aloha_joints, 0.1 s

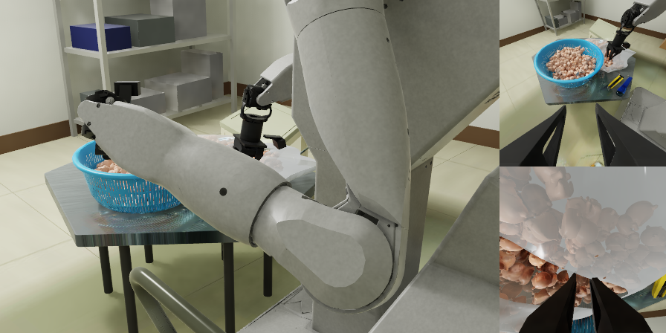R joints -60 -50 100 101 118 52 0, 473 -144 32, 9 16 -98, -87 49 0, 20. L joints -32 20 26 -130 0 30 68, 358 290 240, 55 -65 -53, -76 -65 0, 46. Camera -439 855 571, 62 -69 -36, -75 -66 -1
[-0.550, 0.354, 0.454, -2.269, 0.005, 0.528, 1.181, 0.51, -1.051, -0.880, 1.748, 1.766, 2.061, 0.907, -0.003, 0.23]

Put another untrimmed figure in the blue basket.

[-0.550, 0.354, 0.454, -2.269, 0.005, 0.528, 1.181, 0.53, -1.106, -0.937, 1.715, 1.871, 1.911, 0.949, 0.101, 0.16]
